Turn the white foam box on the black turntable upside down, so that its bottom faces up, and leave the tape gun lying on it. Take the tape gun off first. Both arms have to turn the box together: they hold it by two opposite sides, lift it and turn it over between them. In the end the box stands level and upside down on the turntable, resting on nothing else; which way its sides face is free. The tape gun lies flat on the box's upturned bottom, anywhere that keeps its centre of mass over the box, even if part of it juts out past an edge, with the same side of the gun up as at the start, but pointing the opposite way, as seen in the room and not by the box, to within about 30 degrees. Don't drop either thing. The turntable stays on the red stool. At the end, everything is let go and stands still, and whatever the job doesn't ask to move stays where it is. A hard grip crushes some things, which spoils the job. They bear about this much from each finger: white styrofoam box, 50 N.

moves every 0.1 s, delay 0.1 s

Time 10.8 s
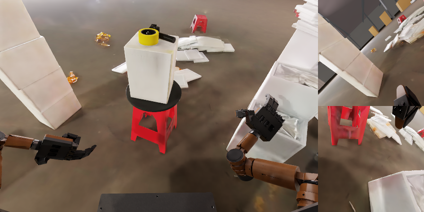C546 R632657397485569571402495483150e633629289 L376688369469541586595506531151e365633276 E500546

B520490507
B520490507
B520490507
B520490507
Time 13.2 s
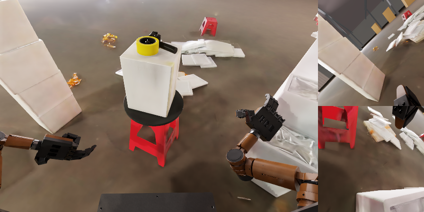C546 R629661393485569571402495483150e631632286 L373691366469541586595506531151e362637272 E500546

B520490507
B520490507
B520490507
B520490506
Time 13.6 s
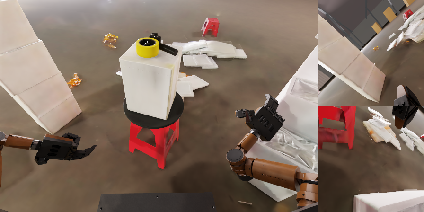C546 R628659396484569571402495483150e630631288 L372690367469541586595506532151e361635274 E500546

B520490506
B520490506
B520490507
B520490507
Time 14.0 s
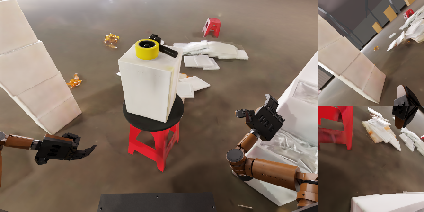C547 R628660392484569570402495482150e631632285 L372691361468541586594506533151e362636268 E500546

B520490507
B520490507
B520490507
B520490507
